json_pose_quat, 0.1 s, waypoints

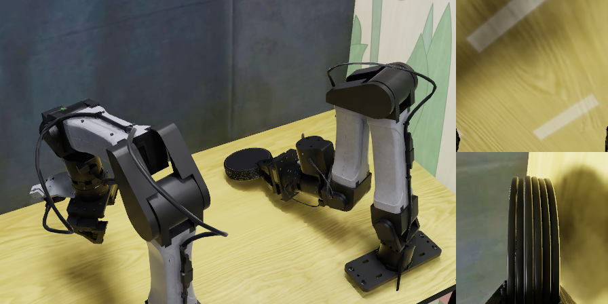R 333 -128 55, 91 22 -34, -33 -9 -94, 24. L 273 263 137, 9 -10 -99, 81 -57 13, 86. Camera -488 415 905, 68 -37 -63, -48 -88 0
{"right": {"position": [0.333, -0.128, 0.055], "rotation": [0.450, -0.646, 0.504, -0.355], "gripper": 0.024}, "left": {"position": [0.273, 0.263, 0.137], "rotation": [0.065, 0.886, 0.460, 0.019], "gripper": 0.086}}

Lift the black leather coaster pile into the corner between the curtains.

{"right": {"position": [0.341, -0.187, 0.071], "rotation": [0.489, -0.649, 0.466, -0.351], "gripper": 0.019}, "left": {"rotation": [0.061, 0.887, 0.458, 0.019]}}
